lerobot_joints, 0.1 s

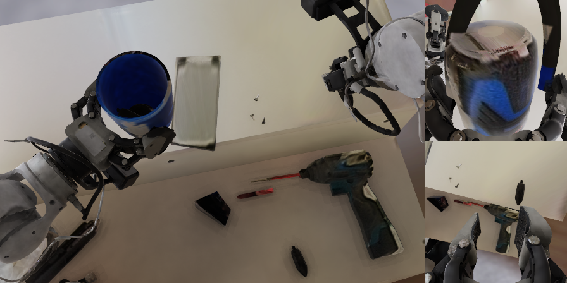R joints 25 -63 -12 -70 13 10 69, 582 -118 288, 34 21 -91, 54 -84 1, 44. L joints 147 46 -110 -109 167 -6 -61, 511 157 289, 76 -65 7, 65 76 0, 116. Camera 210 25 950, 35 4 -94, 11 -99 0
{"right_j1.pos": 25.2, "right_j2.pos": -62.9, "right_j3.pos": -12.1, "right_j4.pos": -70.1, "right_j5.pos": 13.2, "right_j6.pos": 9.6, "right_j7.pos": 69.0, "right_grip.pos": 36, "left_j1.pos": 146.6, "left_j2.pos": 45.6, "left_j3.pos": -110.0, "left_j4.pos": -109.0, "left_j5.pos": 167.0, "left_j6.pos": -6.4, "left_j7.pos": -61.3, "left_grip.pos": 97}

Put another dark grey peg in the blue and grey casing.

{"right_j1.pos": 21.3, "right_j2.pos": -62.3, "right_j3.pos": -14.2, "right_j4.pos": -65.4, "right_j5.pos": 12.5, "right_j6.pos": 8.3, "right_j7.pos": 67.5, "right_grip.pos": 37, "left_j1.pos": 146.6, "left_j2.pos": 45.6, "left_j3.pos": -110.0, "left_j4.pos": -109.0, "left_j5.pos": 167.0, "left_j6.pos": -6.4, "left_j7.pos": -61.3, "left_grip.pos": 64}
